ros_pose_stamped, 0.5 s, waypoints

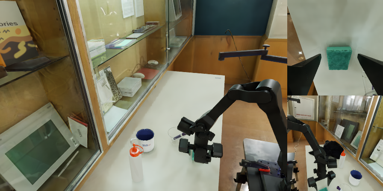R 307 -168 41, 2 -28 -96, 100 6 0, 78. Camera 306 507 738, 32 -81 -49, -94 -33 -6
pose: {position: {x: 0.3071, y: -0.1680, z: 0.0414}, orientation: {x: 0.677, y: 0.722, z: -0.097, w: 0.102}}
gripper: {position: 0.0783}

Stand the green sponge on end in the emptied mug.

pose: {position: {x: 0.3074, y: -0.1724, z: 0.0176}, orientation: {x: 0.676, y: 0.724, z: -0.099, w: 0.100}}
gripper: {position: 0.0793}
